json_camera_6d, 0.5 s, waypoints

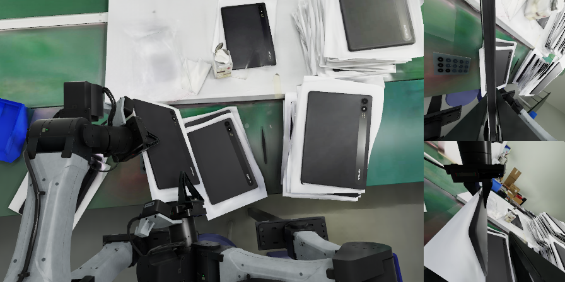R -85 92 557, -21 -91 35, 80 -36 -48, 49. L -144 -1 594, 51 2 86, 77 -46 -45, 7. Camera 766, 0 -20 -98
{"right": {"position": [-0.085, 0.092, 0.557], "rotation": [-0.562, -0.182, -0.807, 0.801, -0.363, -0.477], "gripper": 0.049}, "left": {"position": [-0.144, -0.001, 0.594], "rotation": [-0.384, -0.890, 0.247, 0.769, -0.456, -0.449], "gripper": 0.007}}

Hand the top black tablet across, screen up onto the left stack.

{"right": {"position": [-0.055, 0.156, 0.575], "rotation": [-0.606, -0.183, -0.774, 0.762, -0.410, -0.500], "gripper": 0.050}, "left": {"position": [-0.146, -0.009, 0.571], "rotation": [-0.337, -0.924, 0.179, 0.792, -0.381, -0.477], "gripper": 0.000}}
